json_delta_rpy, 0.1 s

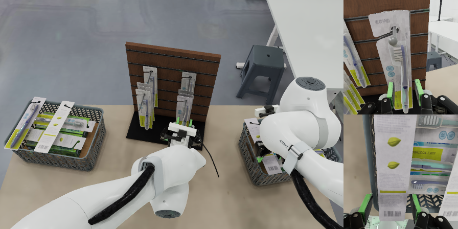R 546 -365 151, -7 0 -100, 15 -99 -1, 62. L 667 -77 190, 96 -21 -17, -21 -98 0, 36. Camera 146 5 956, 59 -4 -81, -2 -100 3

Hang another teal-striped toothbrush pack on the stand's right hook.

{"right": {"position": {"x": -0.1, "y": -0.2, "z": -1.0}, "rotation": {"roll": -0.1, "pitch": -0.2, "yaw": -0.4}, "grip": 0.28}, "left": {"position": {"x": -4.7, "y": 0.9, "z": 0.0}, "grip": 0.50}}
